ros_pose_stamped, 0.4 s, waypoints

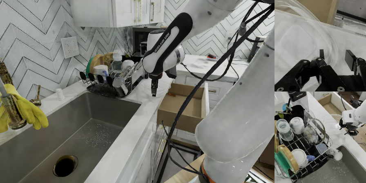R 468 -105 40, 19 -17 -97, -71 65 -26, 44. Camera -103 368 426, 75 -47 -46, -53 -85 0
pose: {position: {x: 0.4681, y: -0.1045, z: 0.0405}, orientation: {x: -0.401, y: 0.907, z: -0.118, w: 0.053}}
gripper: {position: 0.0441}

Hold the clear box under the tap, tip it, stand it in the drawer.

pose: {position: {x: 0.4729, y: -0.1094, z: 0.0355}, orientation: {x: -0.395, y: 0.909, z: -0.121, w: 0.051}}
gripper: {position: 0.0046}
